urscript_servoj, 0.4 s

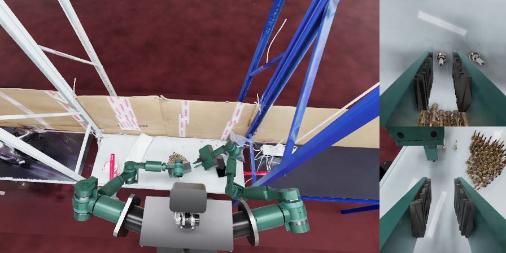R joints -73 114 125 -74 10 99 -117, 345 -36 98, -23 66 -72, 95 31 -1, 23. L joints 42 95 -7 -67 -48 82 72, 286 70 31, -1 0 -100, -34 94 0, 19. Camera -93 -2 1517, 46 1 -89, 5 -100 1
servoj([-1.2726, 1.9944, 2.1741, -1.2997, 0.1718, 1.7337, -2.0456]) # right
rq_move(182) # right
servoj([0.7276, 1.6666, -0.1205, -1.1728, -0.8375, 1.4378, 1.2581]) # left
rq_move(194) # left

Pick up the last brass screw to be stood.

rq_move(183) # right
servoj([0.6915, 1.6515, -0.1654, -1.2825, -0.8539, 1.5357, 1.2160]) # left
rq_move(196) # left
